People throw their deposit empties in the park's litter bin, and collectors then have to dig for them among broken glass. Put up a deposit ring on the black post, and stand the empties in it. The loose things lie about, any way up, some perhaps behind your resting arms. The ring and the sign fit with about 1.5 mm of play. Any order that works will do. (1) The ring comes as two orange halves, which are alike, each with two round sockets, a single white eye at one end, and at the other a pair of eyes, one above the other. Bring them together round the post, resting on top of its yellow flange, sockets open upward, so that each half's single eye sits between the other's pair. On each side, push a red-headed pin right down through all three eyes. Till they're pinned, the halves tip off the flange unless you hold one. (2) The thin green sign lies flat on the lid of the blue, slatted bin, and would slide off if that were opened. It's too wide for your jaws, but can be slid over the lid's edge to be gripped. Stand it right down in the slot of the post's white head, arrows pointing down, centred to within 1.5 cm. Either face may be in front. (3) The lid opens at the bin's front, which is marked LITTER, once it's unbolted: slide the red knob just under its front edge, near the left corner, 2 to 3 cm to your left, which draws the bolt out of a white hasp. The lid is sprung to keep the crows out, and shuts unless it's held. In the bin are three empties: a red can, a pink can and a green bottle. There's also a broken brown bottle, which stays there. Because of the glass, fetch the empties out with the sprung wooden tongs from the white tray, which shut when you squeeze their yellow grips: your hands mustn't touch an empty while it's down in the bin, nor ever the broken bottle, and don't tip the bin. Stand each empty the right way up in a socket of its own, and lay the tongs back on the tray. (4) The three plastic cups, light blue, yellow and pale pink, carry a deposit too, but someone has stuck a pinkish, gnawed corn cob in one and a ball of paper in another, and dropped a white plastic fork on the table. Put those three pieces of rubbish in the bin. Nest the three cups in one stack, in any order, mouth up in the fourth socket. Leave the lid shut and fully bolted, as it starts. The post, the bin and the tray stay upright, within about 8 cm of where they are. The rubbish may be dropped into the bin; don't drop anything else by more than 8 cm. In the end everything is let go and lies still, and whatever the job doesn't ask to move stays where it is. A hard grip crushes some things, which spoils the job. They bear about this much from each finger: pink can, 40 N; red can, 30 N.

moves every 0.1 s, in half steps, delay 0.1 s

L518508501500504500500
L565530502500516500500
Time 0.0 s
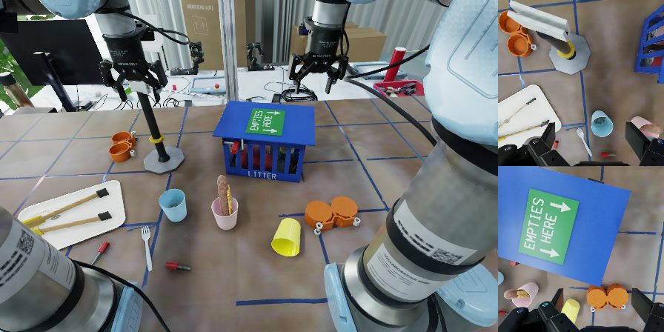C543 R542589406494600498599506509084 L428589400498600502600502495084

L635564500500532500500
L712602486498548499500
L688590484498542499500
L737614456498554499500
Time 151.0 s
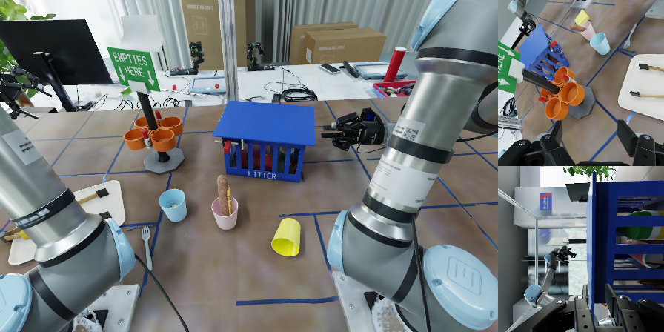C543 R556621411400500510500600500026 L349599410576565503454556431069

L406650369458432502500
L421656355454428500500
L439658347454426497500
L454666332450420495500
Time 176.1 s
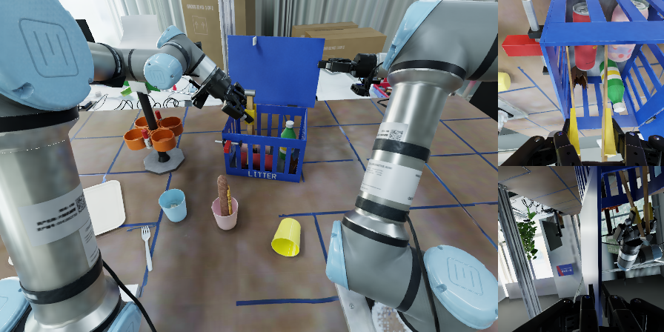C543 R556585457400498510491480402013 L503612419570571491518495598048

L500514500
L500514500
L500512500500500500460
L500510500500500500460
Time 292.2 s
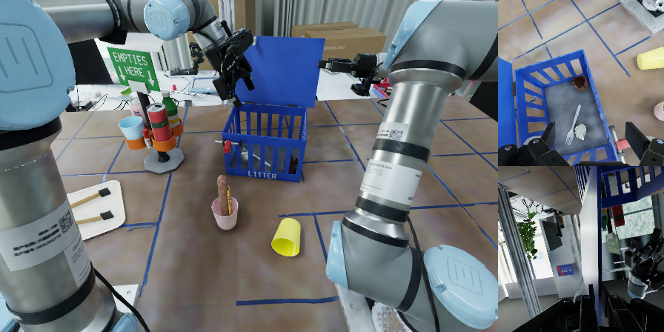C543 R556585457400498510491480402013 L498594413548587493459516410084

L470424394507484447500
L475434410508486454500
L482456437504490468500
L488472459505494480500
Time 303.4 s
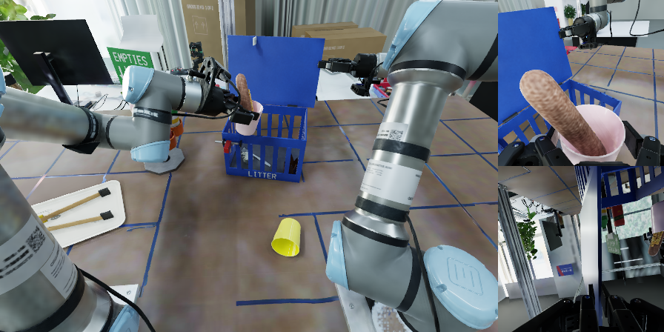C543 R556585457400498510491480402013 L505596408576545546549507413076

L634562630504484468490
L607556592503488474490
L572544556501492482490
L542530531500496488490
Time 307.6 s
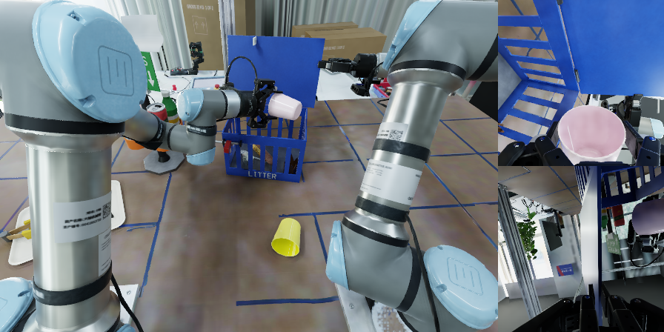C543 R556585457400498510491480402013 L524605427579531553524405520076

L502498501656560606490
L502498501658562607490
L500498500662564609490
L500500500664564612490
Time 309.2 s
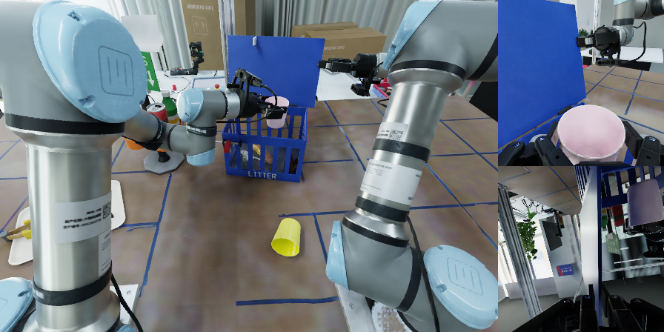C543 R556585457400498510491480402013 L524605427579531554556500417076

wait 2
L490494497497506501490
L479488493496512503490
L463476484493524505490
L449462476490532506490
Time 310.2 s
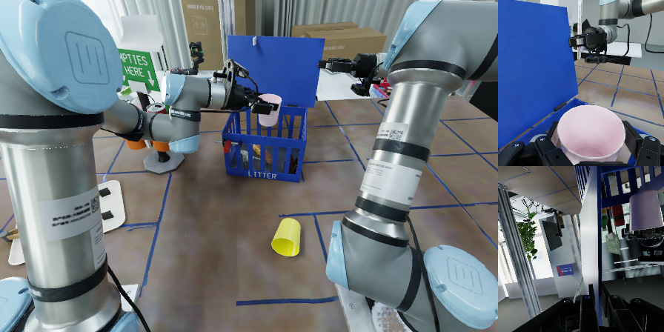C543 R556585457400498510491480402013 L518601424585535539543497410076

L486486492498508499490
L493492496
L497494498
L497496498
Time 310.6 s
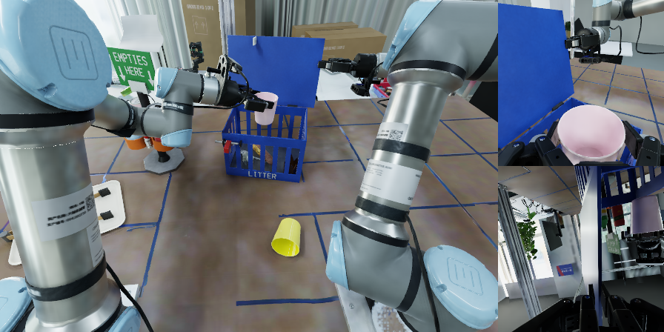C543 R556585457400498510491480402013 L515599423587536535539495408076

L498496499
hold
hold
L495498502
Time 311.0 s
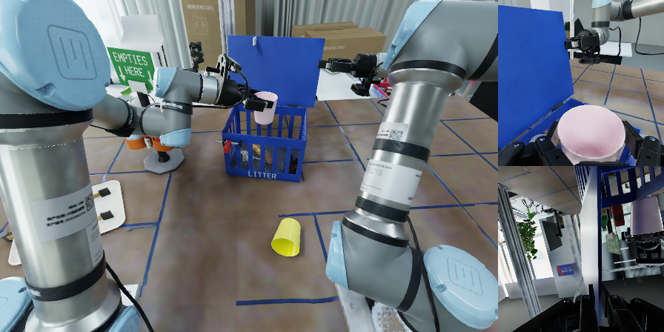C543 R556585457400498510491480402013 L515599423587536534538495408076

L477496503500500504490
L450492507501498507490
L418486511500496512490
L384482511501494514490
L353478505502492517490
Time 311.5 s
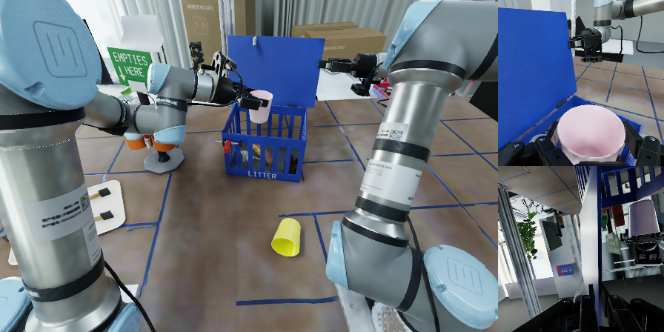C543 R556585457400498510491480402013 L510598424586538535539497408076

L328476496501492519490
L309478480500492521490
L296480464500492521490
L293484444498492520490
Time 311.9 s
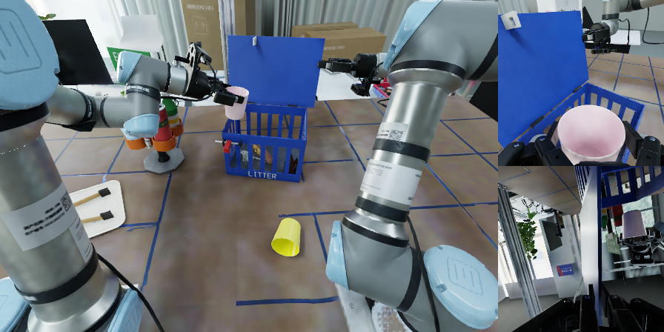C543 R556585457400498510491480402013 L490595424581544538542500409076

L295490424499492518490
L306496405498492515490
L321504391500492512490
L342512382500492509490
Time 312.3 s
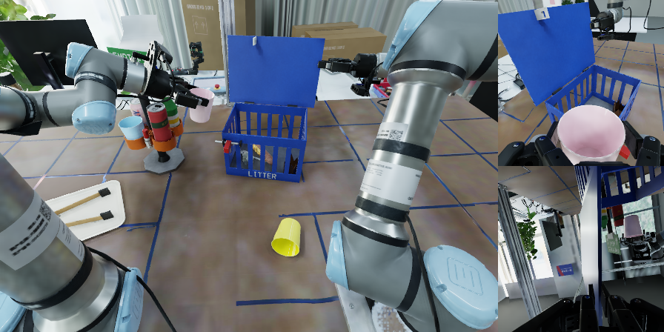C543 R556585457400498510491480402013 L465593416576551541545503411076

L363518376502492505490
L386522377501494503490
L408526382502494501490
L428528391503494499490
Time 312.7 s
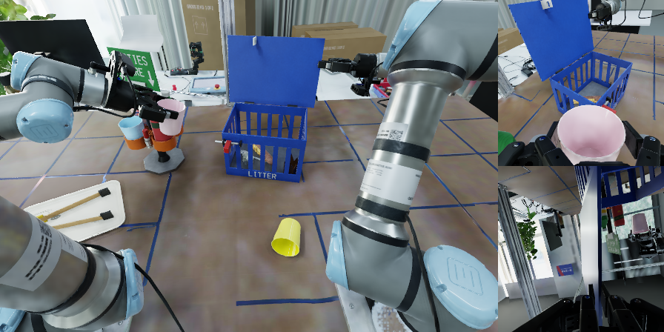C543 R556585457400498510491480402013 L447594402573553543548505412076

L446528404504494497490
L461526419504494497490
L473524434504494497490
L482518454
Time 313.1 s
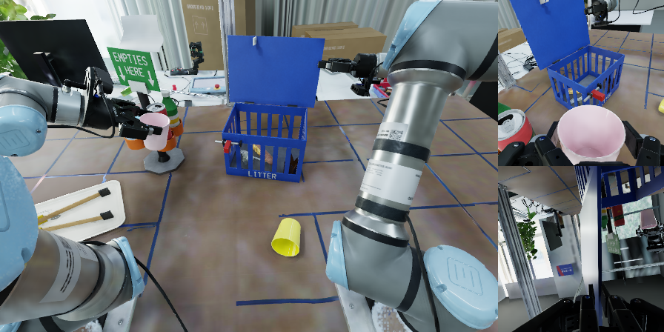C543 R556585457400498510491480402013 L440597389572552546550506414076

L489512471
L494508485
L498504492
L499502497
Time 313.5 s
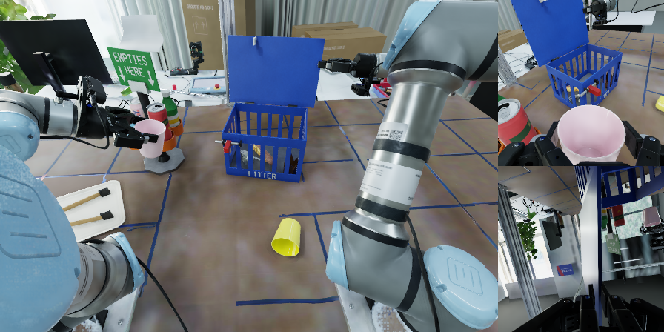C543 R556585457400498510491480402013 L438599385572551547551507415076

hold
L494498506
L481490522500504496490
L460478547499506493490
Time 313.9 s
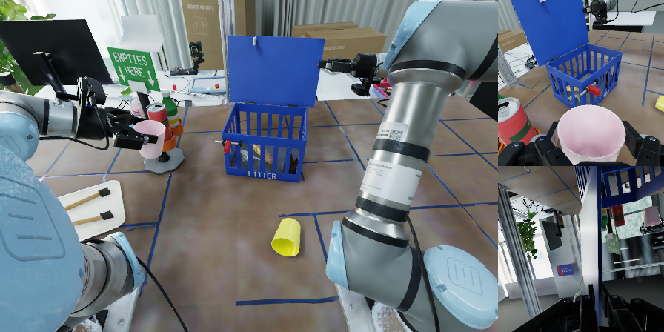C543 R556585457400498510491480402013 L438599385572551547552507415076

L435468576499510486490
L407462604499512481490
L381464626499514477490
L361472642501514473490
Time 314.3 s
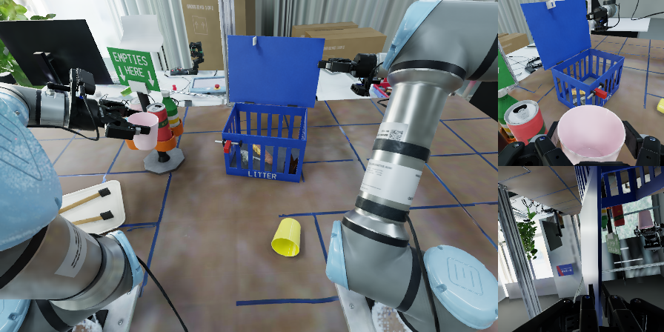C543 R556585457400498510491480402013 L431596392576547544549504413076

L347486651504512472490
L343500650505508471490
L349514638506506473490
L367520618506504476490
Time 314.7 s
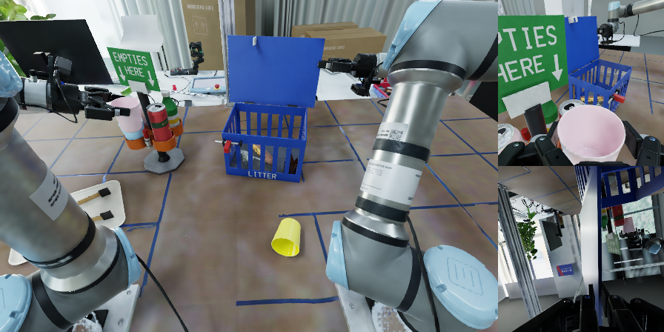C543 R556585457400498510491480402013 L414593410583538541544499410076

L397522589505502482490
L433518559504500489490
L460512535502500492490
L480508519
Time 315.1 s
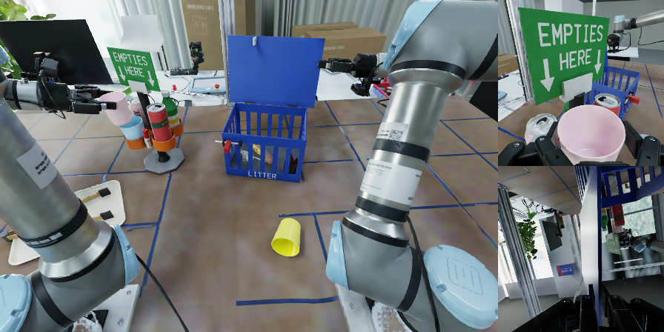C543 R556585457400498510491480402013 L401595421586530541543498410076

L490504510
L494502506
L497502505
hold
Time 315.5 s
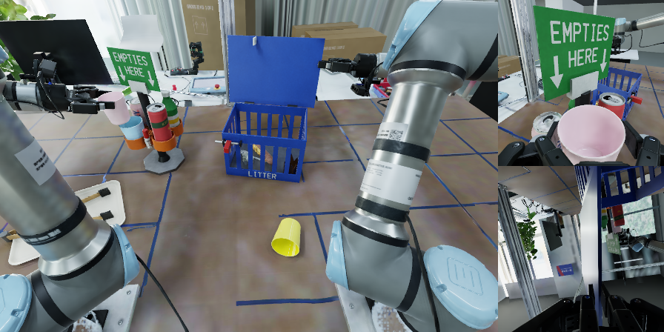C543 R556585457400498510491480402013 L399596423587528541543497410076

hold
hold
hold
hold
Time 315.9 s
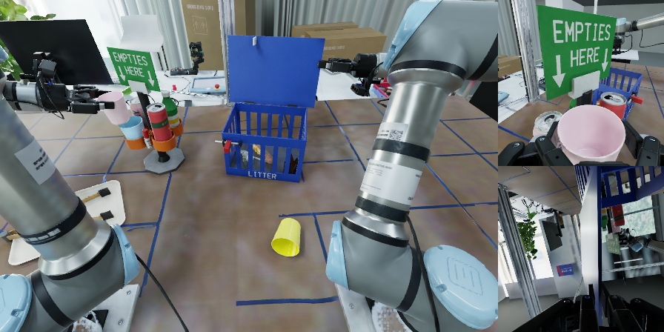C543 R556585457400498510491480402013 L398596423587528541543497410076

hold
L508502502
L514506503
L518508505
L521510507
L525510509
L523508508
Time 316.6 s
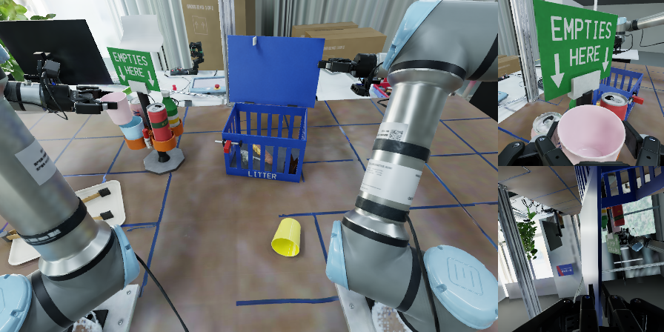C543 R556585457400498510491480402013 L400597424587528541543497410076

L523514508
L521518507
L515516506
L511520504
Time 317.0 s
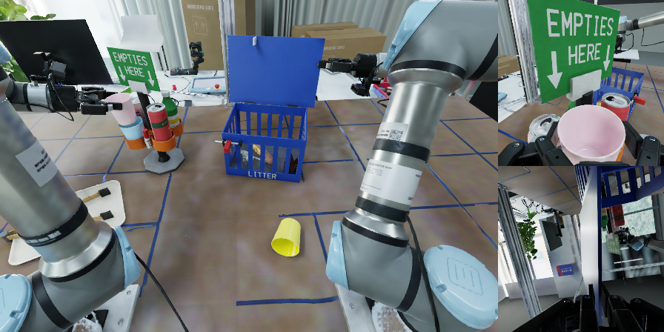C543 R556585457400498510491480402013 L403598425587529541543498410076

L506524501
L504522500
L503524499
L502528501
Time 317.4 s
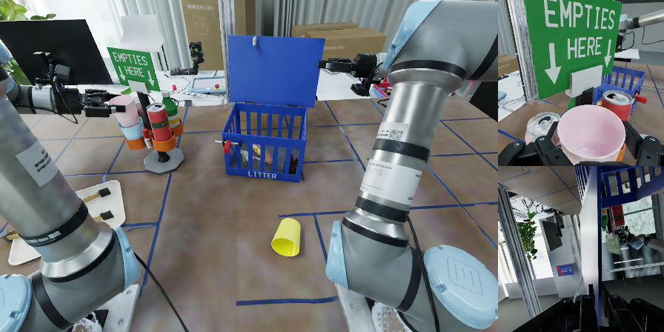C543 R556585457400498510491480402013 L404601425587529541543498410076

L500524500
L500526500
L501526498
L501522498
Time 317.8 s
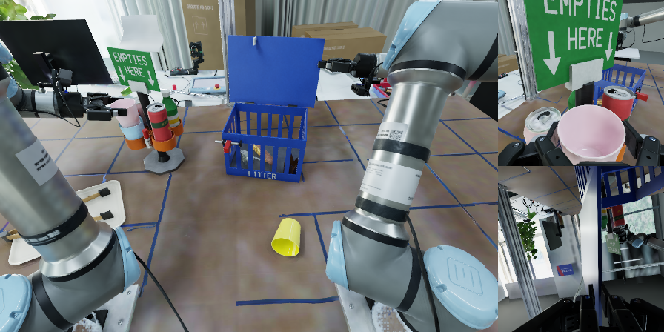C543 R556585457400498510491480402013 L404604426587529541543498410076

L501524498
L501524498
L501524498
L500524500
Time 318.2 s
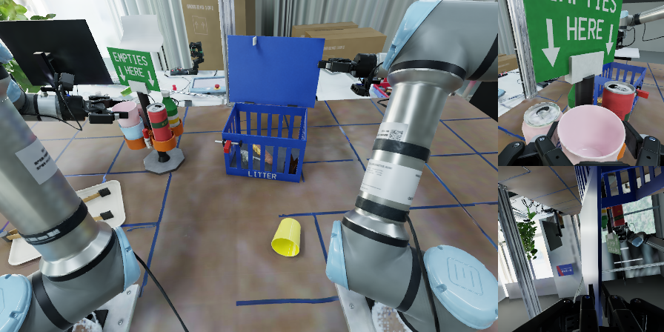C543 R556585457400498510491480402013 L404606425587529541543498410076

L500522500
L500522500
L501520498
L501518498
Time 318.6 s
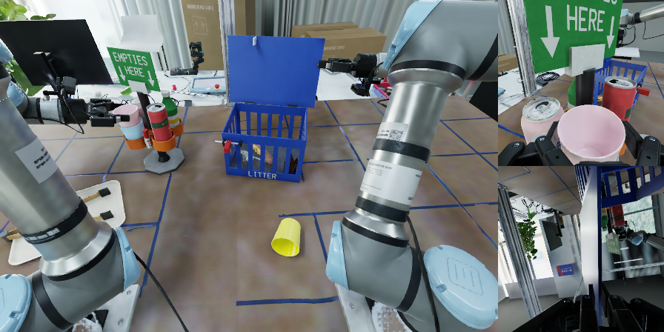C543 R556585457400498510491480402013 L404609426587529541543498410076

L501516498
L501514498
L501514498
L501512498
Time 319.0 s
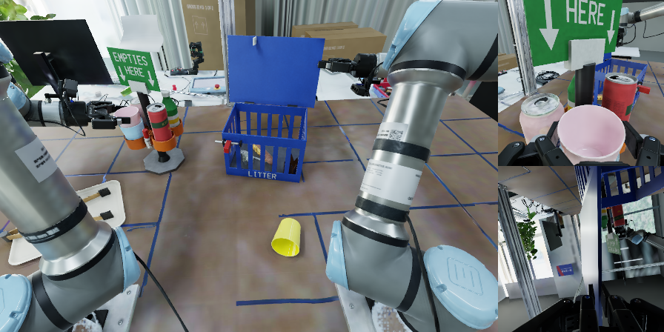C543 R556585457400498510491480402013 L404611425587529541543498410076

L500512500
L500510500
L500510500
L500510500
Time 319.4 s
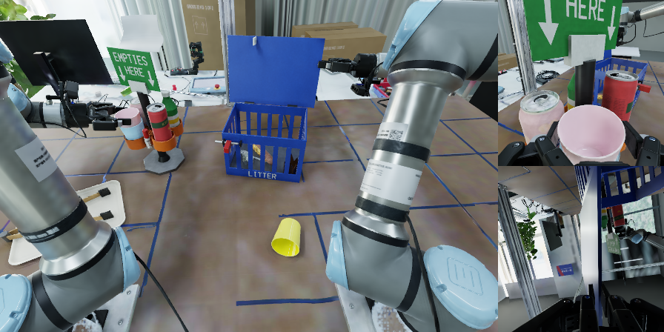C543 R556585457400498510491480402013 L404612425587529541543498410076

L501510498
L501510498
L501510498
L501510498
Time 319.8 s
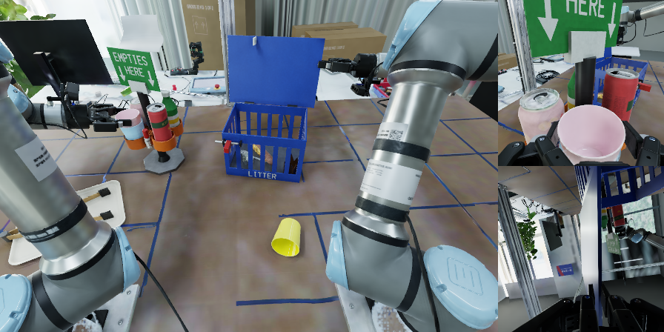C543 R556585457400498510491480402013 L404613425587529541543498410076

L501510498
L500510500
L500508500
L500506500
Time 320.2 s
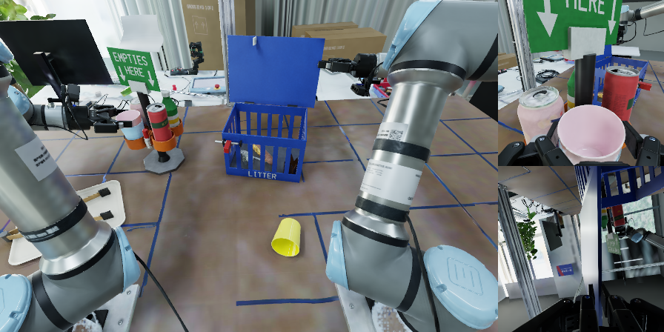C543 R556585457400498510491480402013 L404614425587529541543498410076

L501504498
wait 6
R498498487508500498500
R497496477518502496500
R494494465525504496500
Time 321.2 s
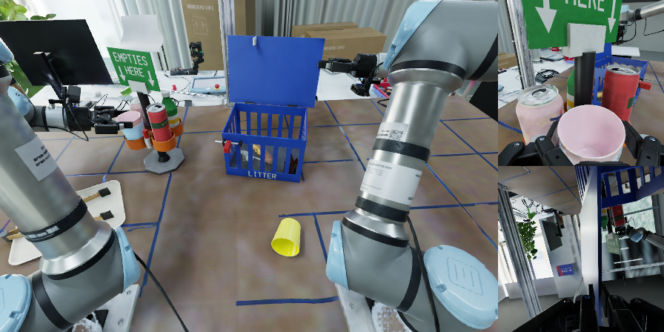C543 R556585457400498510491481402013 L405615425587528541543497410076

R494492465527504497500
R494494462530504496500
R493494459532504495500
R492496457535504494500
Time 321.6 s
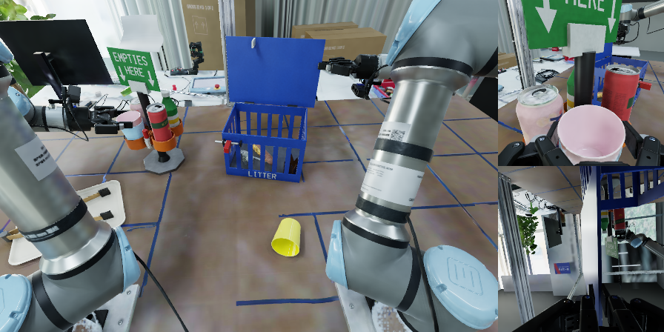C543 R555584452401498511489491401013 L405615425587528541543497410076

R495496460531504494500
R493498459532504495500
R494500458532504495500
R493502455534504496500
